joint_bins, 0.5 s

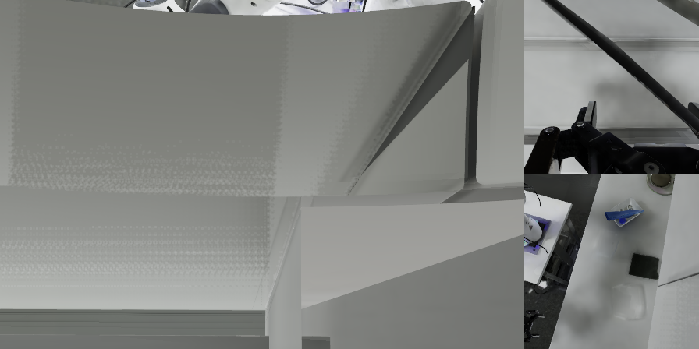R joints -55 22 -10 -125 67 139 -123, 491 319 -45, -4 57 -82, -100 -7 0, 87. Camera 251 711 1371, 2 -22 -97, -100 -7 0

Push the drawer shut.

done
